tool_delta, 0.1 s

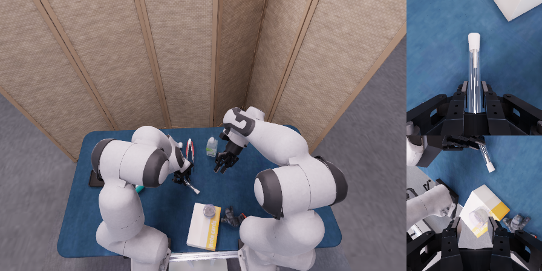R 72 976 466, -49 69 -54, 71 67 22, 38. L -106 1169 487, 28 93 -26, -66 -1 -75, 17. Camera 1205, -1 83 56, 100 1 0

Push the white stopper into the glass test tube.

R499499501500500500500 L500494508500500501483
